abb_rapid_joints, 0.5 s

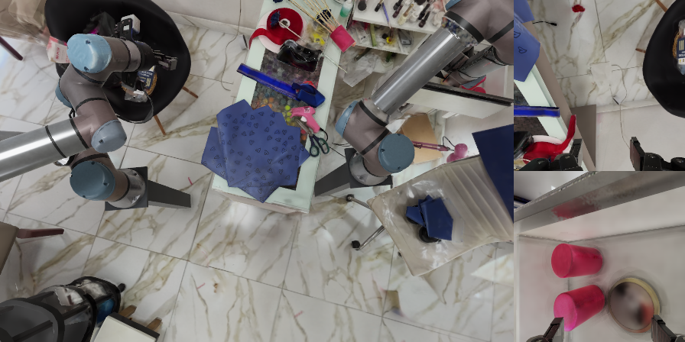R joints 38 -43 106 -175 -122 -37, 405 -999 -61, -21 -57 -79, 27 75 -61, 87. L joints 26 -117 135 -138 -72 -28, 368 219 265, 50 -29 -82, 50 86 0, 53. Camera -165 -27 1014, 18 -1 -98, -9 -100 -1
T_ROB_R: MoveAbsJ [38.2,-43.1,106.4,-174.8,-121.6,-37.2], vmax, fine, tool0;
T_ROB_R: g_MoveTo 87.5;
T_ROB_L: MoveAbsJ [26.2,-117.1,135.1,-137.8,-71.6,-28.0], vmax, fine, tool0;
T_ROB_L: g_MoveTo 52.9;

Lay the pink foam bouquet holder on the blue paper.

T_ROB_R: MoveAbsJ [40.9,-58.4,116.3,-169.0,-102.6,-43.9], vmax, fine, tool0;
T_ROB_R: g_MoveTo 87.1;
T_ROB_L: g_MoveTo 52.6;
